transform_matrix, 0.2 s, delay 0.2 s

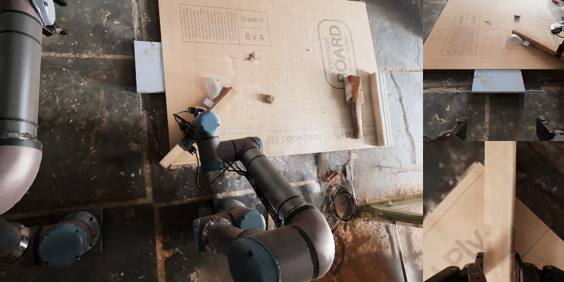R 356 -124 49, 1 -1 -100, 69 72 0, 40. L 672 300 312, 3 -61 -79, -100 -5 0, 88. Camera 181 101 1122, 14 -29 -95, -5 -96 28
right matrix: -0.721 0.693 0.014 0.356 0.693 0.721 -0.011 -0.124 -0.018 0.002 -1.000 0.049; gripper: 0.040
left matrix: 0.042 -0.999 0.029 0.672 -0.790 -0.051 -0.611 0.300 0.612 0.003 -0.791 0.312; gripper: 0.088

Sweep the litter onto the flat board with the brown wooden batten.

right matrix: -0.811 0.585 0.013 0.376 0.585 0.811 -0.008 -0.104 -0.015 0.001 -1.000 0.048; gripper: 0.000
left matrix: 0.041 -0.999 0.031 0.672 -0.790 -0.051 -0.611 0.300 0.612 0.001 -0.791 0.312
